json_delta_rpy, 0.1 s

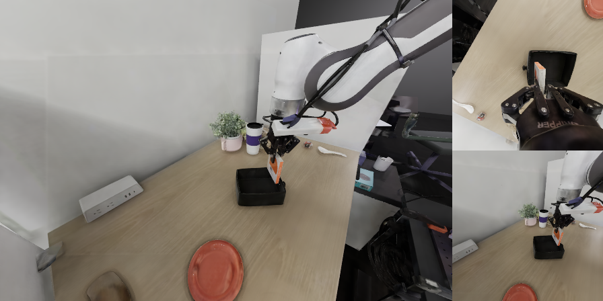R 625 85 151, 2 -1 -100, 74 67 1, 14. Camera 485 521 463, 55 -65 -53, -78 -63 -4

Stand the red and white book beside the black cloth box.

{"arm": {"position": {"x": 0.2, "y": -0.2, "z": 0.3}, "rotation": {"roll": 0.0, "pitch": -0.1, "yaw": 0.0}, "grip": 0.01}}
